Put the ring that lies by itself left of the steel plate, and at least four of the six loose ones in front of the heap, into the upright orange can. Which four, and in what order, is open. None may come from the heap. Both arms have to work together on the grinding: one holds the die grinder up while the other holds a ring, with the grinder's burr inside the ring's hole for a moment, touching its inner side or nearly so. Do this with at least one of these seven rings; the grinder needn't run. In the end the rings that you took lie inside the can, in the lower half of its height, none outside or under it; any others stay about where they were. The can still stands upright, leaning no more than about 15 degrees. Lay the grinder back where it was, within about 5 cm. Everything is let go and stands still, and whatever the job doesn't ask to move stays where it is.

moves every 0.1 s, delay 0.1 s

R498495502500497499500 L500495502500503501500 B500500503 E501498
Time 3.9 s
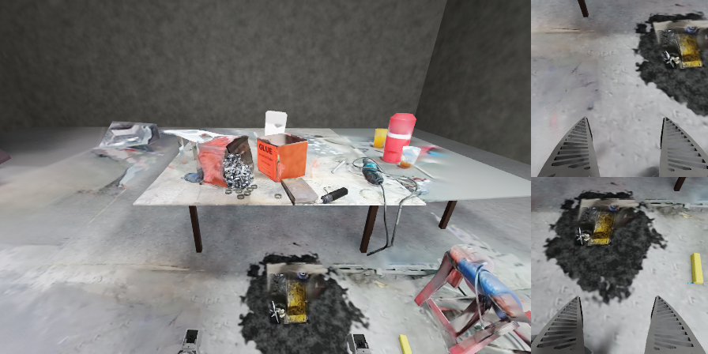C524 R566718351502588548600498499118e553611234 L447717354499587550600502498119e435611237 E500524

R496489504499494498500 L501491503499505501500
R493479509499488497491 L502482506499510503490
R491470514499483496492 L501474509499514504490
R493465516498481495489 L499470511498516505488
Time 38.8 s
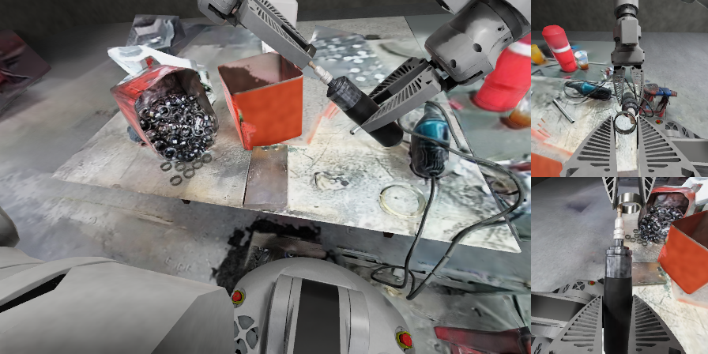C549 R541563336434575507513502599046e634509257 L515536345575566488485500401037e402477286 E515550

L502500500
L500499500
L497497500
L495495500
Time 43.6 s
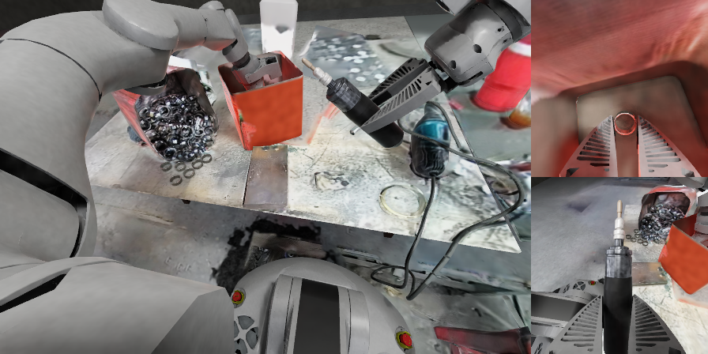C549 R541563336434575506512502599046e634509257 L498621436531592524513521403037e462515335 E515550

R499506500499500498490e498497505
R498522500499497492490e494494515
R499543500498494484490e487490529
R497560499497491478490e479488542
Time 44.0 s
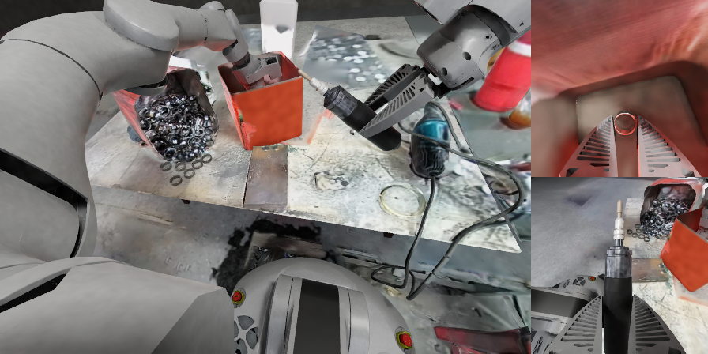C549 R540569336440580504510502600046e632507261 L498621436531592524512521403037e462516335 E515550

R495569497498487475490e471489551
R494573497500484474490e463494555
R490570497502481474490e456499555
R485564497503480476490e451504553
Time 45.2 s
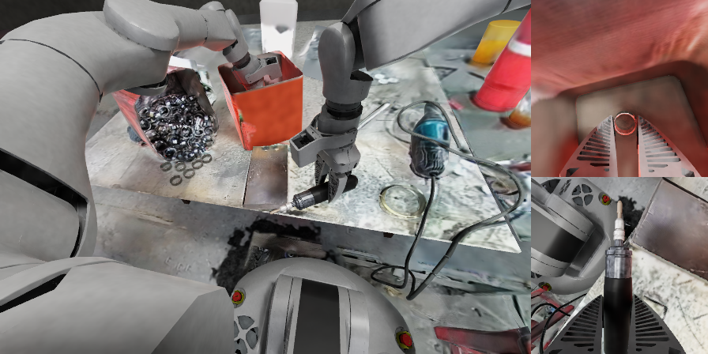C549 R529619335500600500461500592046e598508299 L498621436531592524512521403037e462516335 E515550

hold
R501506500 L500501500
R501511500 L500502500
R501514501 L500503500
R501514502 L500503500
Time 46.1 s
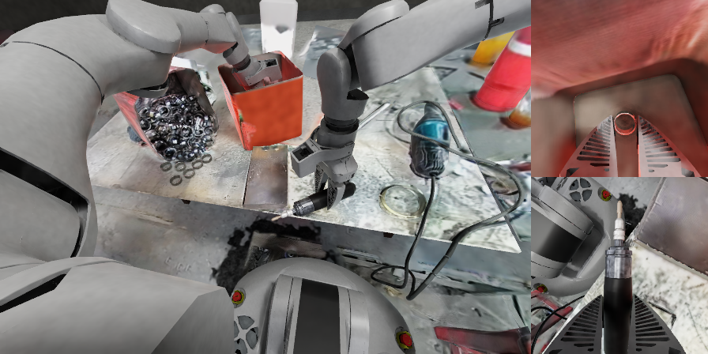C549 R529627335500600499461501592046e598512300 L498623435531592523512520403037e462517335 E515550

R501506501 L500503501
R501503502 L501503502
R501502501501501500514 L501503502500500499517
R501501501501501500508 L501502501500500499517
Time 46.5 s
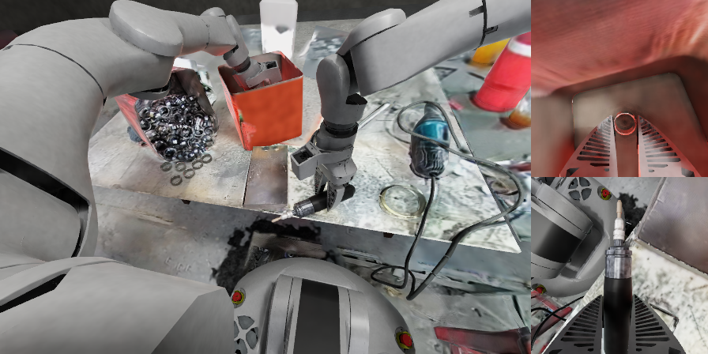C548 R529627334500600499460501592046e597513300 L496623434531592524513520403038e462517333 E515550

R501501501501501499520 L501501500500500500513e498499500
R501500500500500499513 L502499500
R500495499500500500508 L498491500
R500490500 L498482500
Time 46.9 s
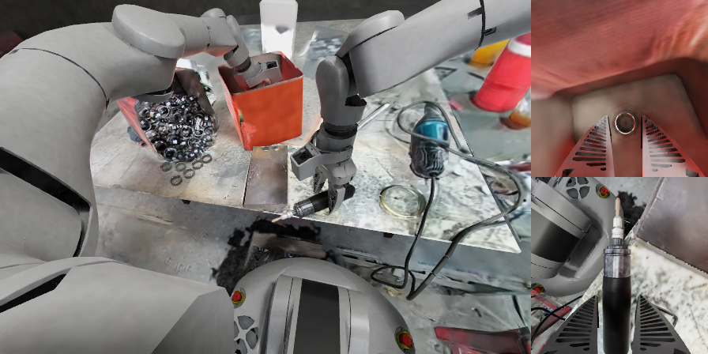C548 R529627335500600500461500592064e597512300 L497623434531592523512521403052e461516333 E515550

R500479499 L497461500501498500500
R499472499 L494448499501497500500
R499467500 L489437498502496500500
R499467500 L485436495502496501500
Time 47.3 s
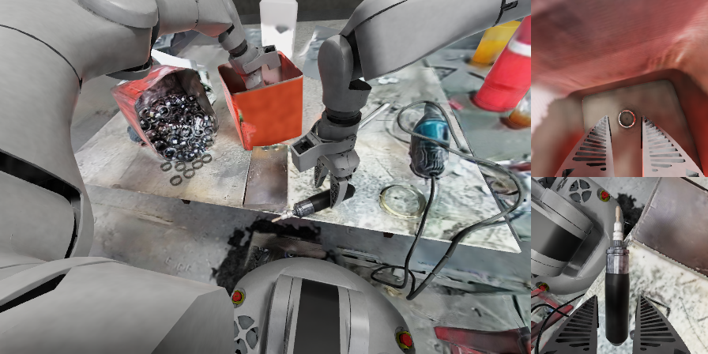C549 R530620336500600500462500592065e598509299 L497610434531592524514520403052e456507333 E515550

R500466500 L480438491502496501500
R500466499 L477440488503496500500
R499466499 L472444482503495500500
R499466500 L469446480503495501500e465460469
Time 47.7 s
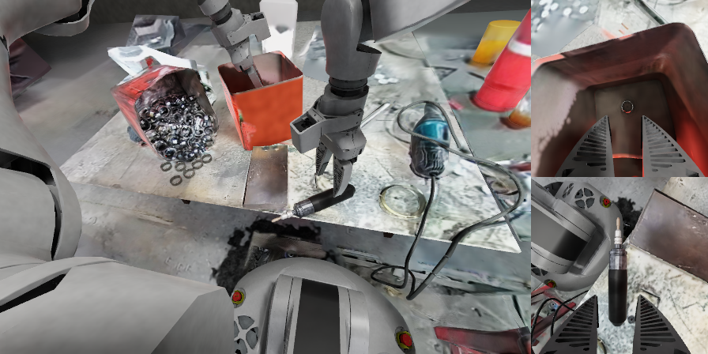C549 R530608335500600500462500592065e599502296 L489589429528592526518522404052e444490326 E515550

R499466500 L467449476503495501500e465463466
R500466501e496472489 L468450474503495500500
R500466501e495470487 L469453469503494500500
R500465503 L469456467504494501500
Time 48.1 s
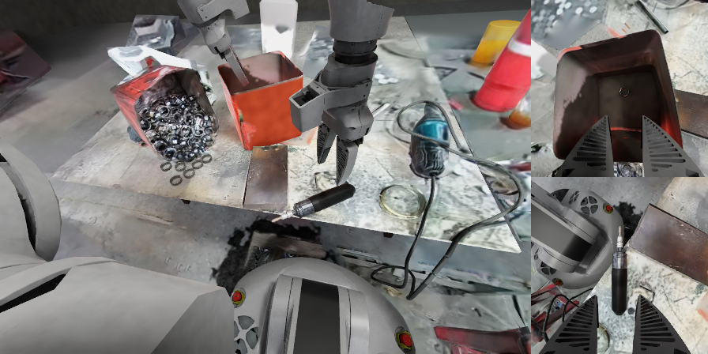C549 R530595335500600500462500592065e598494293 L476573418525592529525523406052e430477313 E515550

R500466501 L472456466504495501500
R499468500 L475456466504495501500
R499475501e494477488 L484464473503496501500
R499482501e493477488 L490472481503497501500
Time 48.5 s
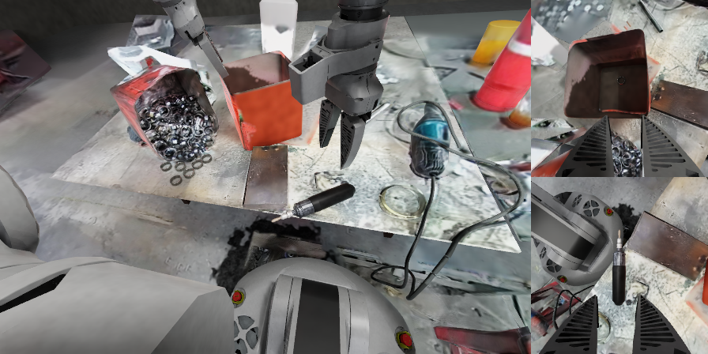C549 R530584335500600500462501592065e597486290 L466559403521592533531526409052e418471299 E515550

R499488503 L495485491
R499494502 L498492498
L499497501
L499497502
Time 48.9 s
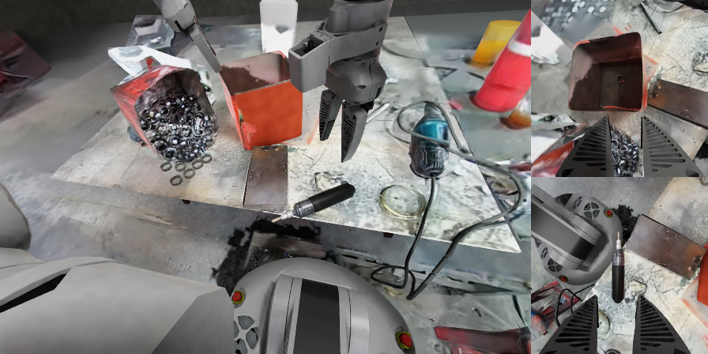C549 R530580336500600500461500592065e596481287 L464554399521591535533527409052e415469294 E515550

L499497502
L498497502
L499497502
L500498501
hold
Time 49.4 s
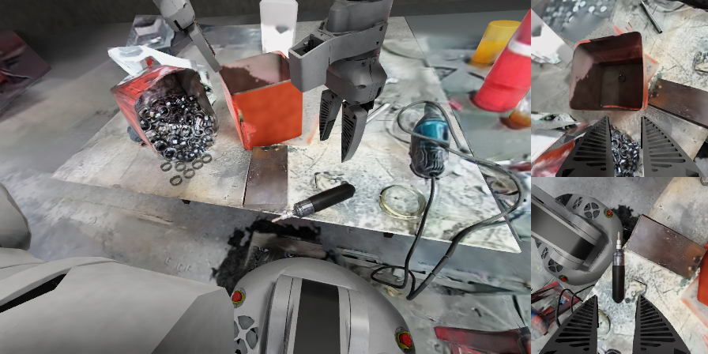C549 R530580335500600500462500592065e596481287 L464554400520591535533528410052e414470294 E515550

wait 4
L467548493492494504500e493514511
L397649456475483513500e478548529
L415631456478486511500e481542525
L406650412472485513500e477555522
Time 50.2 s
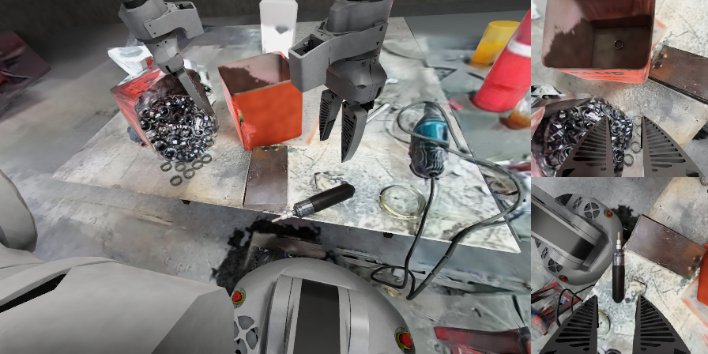C548 R529579335500600500461500592065e595480286 L440582391506597522542518411052e410477297 E515550

L435597436481491510500e485537512
L445589425480491508500e486537510
L472542461491497504500e493519503
L488522476495498501500
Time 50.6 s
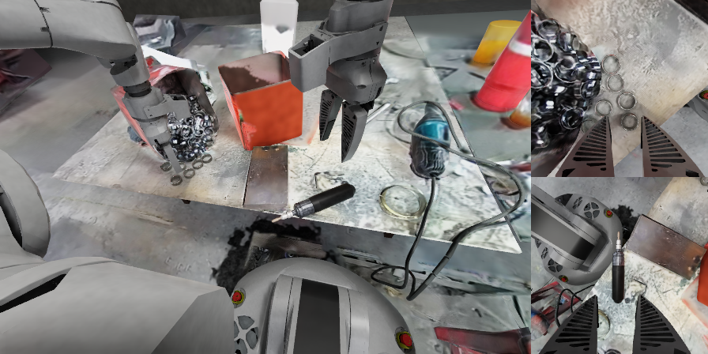C549 R530580335500600500462500592065e596481287 L416620368492600497551502414052e405492304 E515550

hold
hold
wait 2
L500505499
L500509500
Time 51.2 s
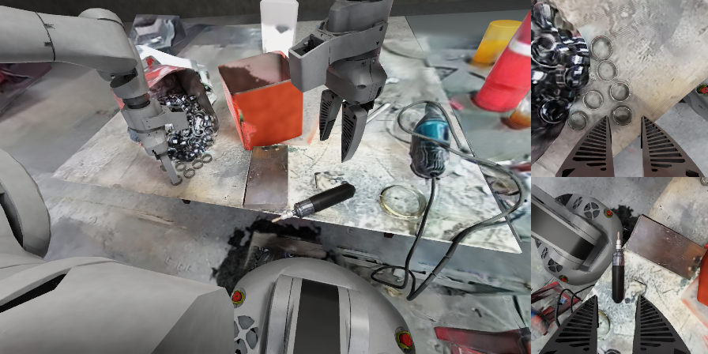C549 R530580335500600500462500592065e596481287 L415623365491600495552501415052e404494304 E515550

L500512500499500500500
L500512500
L499511499
L500510500
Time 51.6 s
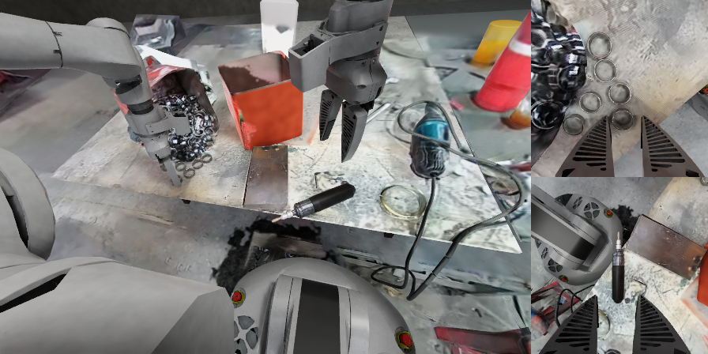C549 R530580335500600500462500592065e596481287 L414627365491599495552500415052e404496306 E515550

L500506500499500500474
L500502500499500500474
L501500500500500500488
L501500500500500499491
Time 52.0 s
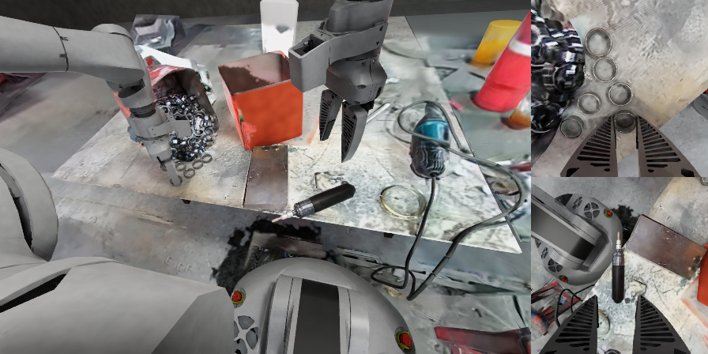C549 R530580335500600500462500592065e596481287 L414630365491599494552500414036e405497307 E515550

L501500500500500499491
L501499500500500500491
L501491499501501500490
L503482499502501499490
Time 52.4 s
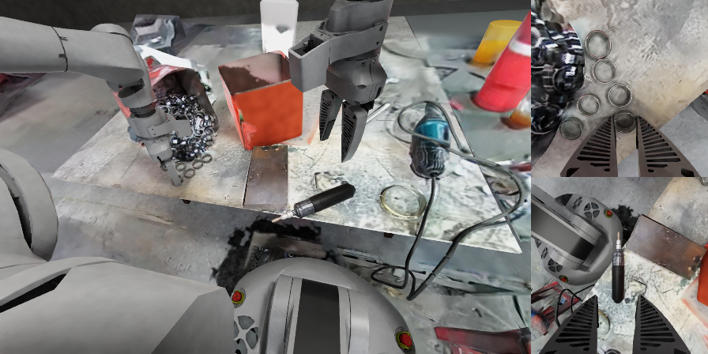C549 R530580335500600500462500592065e596481287 L415629365491599494551500414036e404496306 E515550

L511465504504502498490
L518453510506504497490
L524448517507505496490
L527448521508505496490
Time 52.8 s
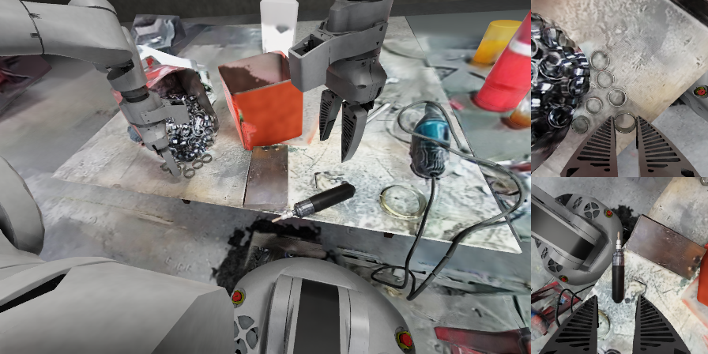C549 R530580335500600500462500592065e596481287 L420616367494600500548502412036e402491301 E515550

L529451525508505497490
L530453525507505497490
L530458524507505496490
L532459526507506496490
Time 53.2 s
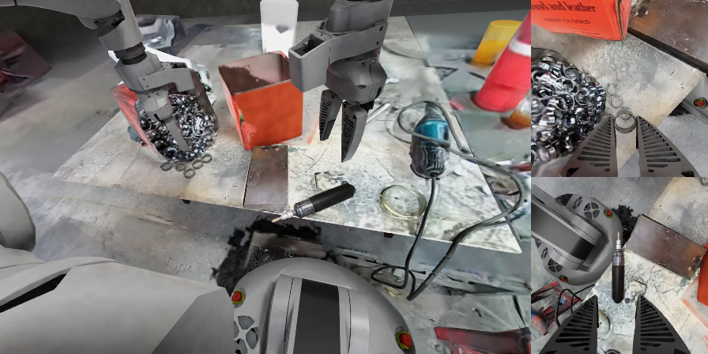C549 R530580335500600500462500592065e596481287 L432597376500599510542509410036e404484297 E515550

L534459527507506496490
L533461527507505496490
L533463527507505496490
L534464528507506496490e517484503
